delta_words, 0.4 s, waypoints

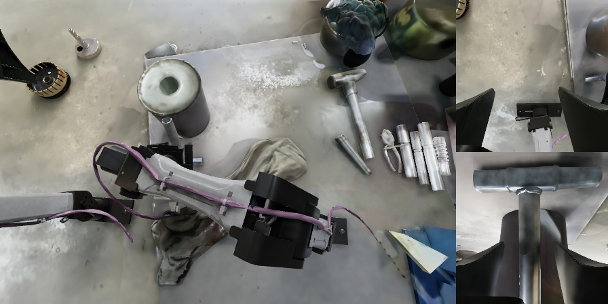R -165 541 144, 2 93 37, -100 1 3, 67. L -459 326 241, 3 90 44, 100 0 -6, 87. Camera 630, -3 97 23, 100 3 0

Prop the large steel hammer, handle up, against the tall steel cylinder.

R right 3 down 14 near 16 tipnear 4 ccw 1 tipright 1 open 10 L right 0
